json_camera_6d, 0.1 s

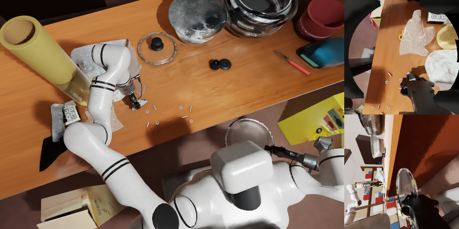R 423 150 867, -84 -25 48, 35 43 83, 8. L -153 -46 812, 3 32 95, -53 -80 29, 30. Camera 801, 0 -30 -95
{"right": {"position": [0.423, 0.150, 0.867], "rotation": [0.415, -0.869, 0.270, 0.349, 0.426, 0.835], "gripper": 0.008}, "left": {"position": [-0.153, -0.046, 0.812], "rotation": [-0.846, 0.513, -0.146, -0.533, -0.796, 0.287], "gripper": 0.030}}

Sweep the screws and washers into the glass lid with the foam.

{"right": {"position": [0.378, 0.120, 0.881], "rotation": [0.350, -0.894, 0.278, 0.358, 0.402, 0.843], "gripper": 0.000}, "left": {"position": [-0.153, -0.046, 0.812], "rotation": [-0.846, 0.513, -0.146, -0.533, -0.796, 0.286], "gripper": 0.019}}
